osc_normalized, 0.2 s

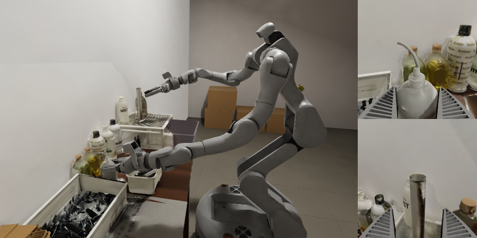R 711 -230 345, 89 30 -34, 32 -95 0, 78. L 742 362 138, 90 -26 -34, -28 -96 -1, 67. Camera 283 1220 708, 13 -93 -34, -99 -14 0

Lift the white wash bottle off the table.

[-0.001, 0.000, -0.005, 0.000, 0.000, 0.000, -0.33, -0.019, -0.022, 0.124, 0.000, 0.000, 0.000, 0.03]
